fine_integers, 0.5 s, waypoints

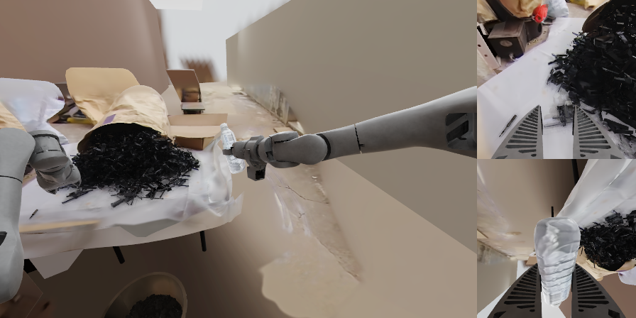R 738 56 167, 82 43 -37, -45 89 5, 60. L 634 694 61, 48 53 -70, 72 -69 -3, 59. Base. Camera 32 21 490, 89 1 -46, 1 -100 -1
73779,5623,16743,-4210,19213,3480,5965,63357,69412,6108,-24256,-10150,-10064,5902,0,0,0

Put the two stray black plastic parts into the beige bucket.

73772,5616,16723,-4208,19214,3474,4850,64475,67118,6737,-24269,-10920,-9799,6042,0,0,0
